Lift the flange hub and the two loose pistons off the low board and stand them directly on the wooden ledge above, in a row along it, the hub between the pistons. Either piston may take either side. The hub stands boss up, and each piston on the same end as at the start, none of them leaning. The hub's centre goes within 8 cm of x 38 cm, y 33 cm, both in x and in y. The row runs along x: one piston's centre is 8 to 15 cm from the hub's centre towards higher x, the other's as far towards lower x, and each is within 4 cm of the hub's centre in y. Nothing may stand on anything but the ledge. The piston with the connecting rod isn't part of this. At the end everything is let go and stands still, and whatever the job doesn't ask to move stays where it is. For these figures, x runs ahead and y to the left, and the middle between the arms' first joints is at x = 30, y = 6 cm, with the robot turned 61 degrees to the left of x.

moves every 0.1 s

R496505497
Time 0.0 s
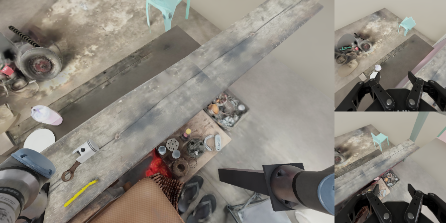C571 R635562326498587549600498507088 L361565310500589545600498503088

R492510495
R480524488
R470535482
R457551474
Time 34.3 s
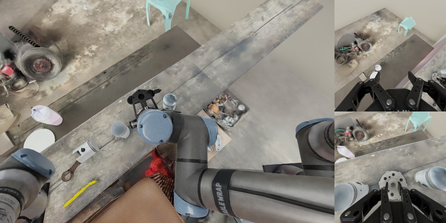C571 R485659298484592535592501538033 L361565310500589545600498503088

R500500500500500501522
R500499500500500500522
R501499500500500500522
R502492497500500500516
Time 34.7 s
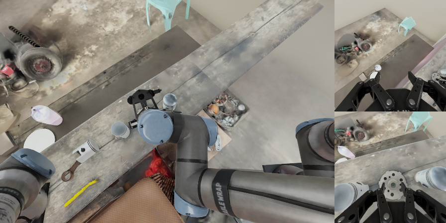C571 R485659298484592535592502538054 L361565310500589545600498503088

R503486495
R506467487
R508450480
R515436468
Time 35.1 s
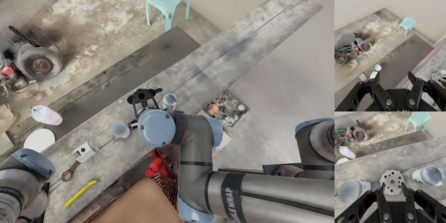C571 R486652295484592535592502538054 L361565310500589545600498503088

R522427457
R526433452
R528441450
R525456458
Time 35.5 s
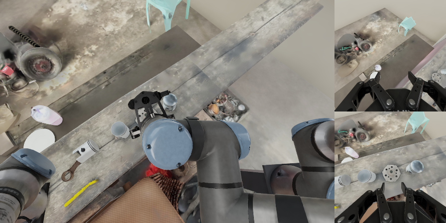C571 R492636285484592535592502538054 L361565310500589545600498503088

R520468465
R514480477
R508488486
R505493492
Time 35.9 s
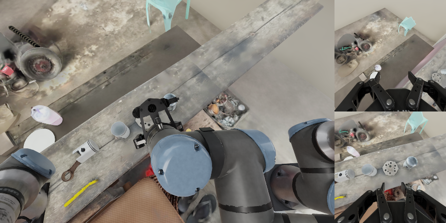C571 R496631278484592535592502538054 L361565310500589545600498503088

R502496496
R501498498
hold
hold
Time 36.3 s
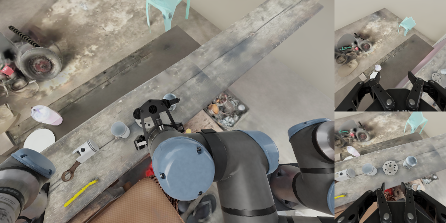C571 R496630277484592535592502538054 L361565310500589545600498503088

hold
hold
hold
hold
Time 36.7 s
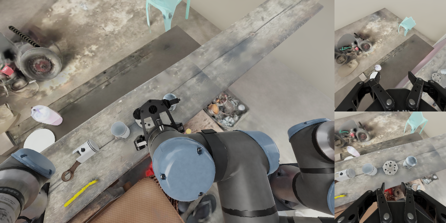C571 R496630277484592535592502538054 L361565310500589545600498503088

hold
hold
hold
hold
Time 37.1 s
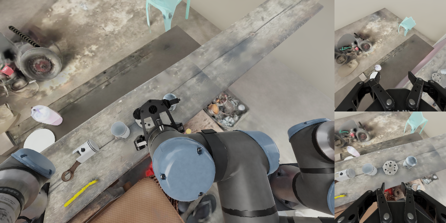C571 R496630277484592535592502538054 L361565310500589545600498503088

hold
hold
hold
hold
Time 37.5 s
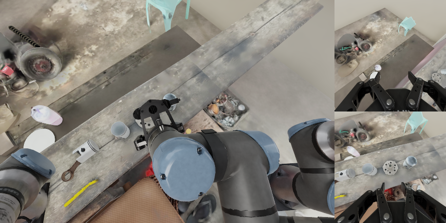C571 R496630277484592535592502538054 L361565310500589545600498503088

done
